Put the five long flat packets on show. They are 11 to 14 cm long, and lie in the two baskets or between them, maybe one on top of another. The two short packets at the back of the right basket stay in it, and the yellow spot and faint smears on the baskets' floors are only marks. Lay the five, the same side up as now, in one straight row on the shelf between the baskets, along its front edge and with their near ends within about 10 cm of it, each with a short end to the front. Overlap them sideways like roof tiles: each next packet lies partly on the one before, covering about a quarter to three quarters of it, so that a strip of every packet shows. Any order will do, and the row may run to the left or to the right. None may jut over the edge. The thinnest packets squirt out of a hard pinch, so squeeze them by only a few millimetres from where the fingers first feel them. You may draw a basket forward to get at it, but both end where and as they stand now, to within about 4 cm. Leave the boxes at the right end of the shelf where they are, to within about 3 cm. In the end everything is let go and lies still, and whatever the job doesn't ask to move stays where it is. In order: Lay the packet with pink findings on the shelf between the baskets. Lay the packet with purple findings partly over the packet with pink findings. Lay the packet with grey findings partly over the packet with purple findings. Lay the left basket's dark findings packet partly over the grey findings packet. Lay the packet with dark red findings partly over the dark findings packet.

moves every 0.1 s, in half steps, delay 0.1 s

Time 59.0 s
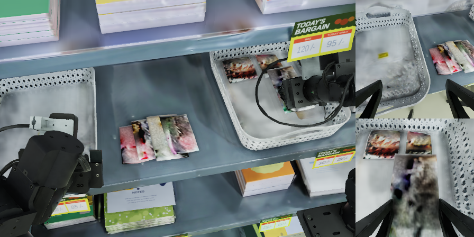C552 R568661399483572567596498527064 L449644344502559581600500498092

R469424482534538484500
R469424469535548489500
R471426464532554492500
R473434464529552500500
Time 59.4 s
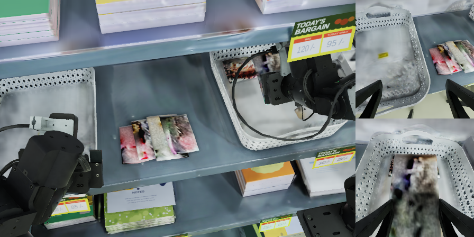C552 R555648396490559580598490519064 L449644344502559581600500498092

R480440469529550506500
R484456468527546509500
R501480476518538504500
R493488476512530500500
